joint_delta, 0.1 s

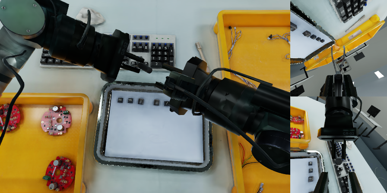R joints -13 -46 30 -127 -44 22 -135, 306 -34 206, 53 76 -37, 82 -36 45, 30. L joints -43 34 -18 -87 89 74 16, 351 25 170, -7 -84 -54, 82 -36 45, 14. Camera 139 4 604, 29 1 -96, 0 -100 -1

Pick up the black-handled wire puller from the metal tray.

R494505503505503501501500 L500500500500500500500486
